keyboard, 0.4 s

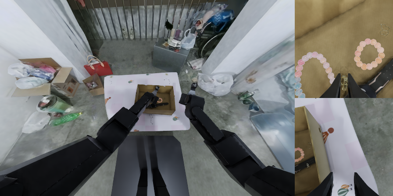R 263 506 274, 16 85 51, 95 1 -32, 29. L 58 646 357, 27 88 38, 83 -1 -56, 10. Base. Camera 688, 0 87 50, 100 0 0

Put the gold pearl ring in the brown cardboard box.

L> a2 f11 w3 j1 z19
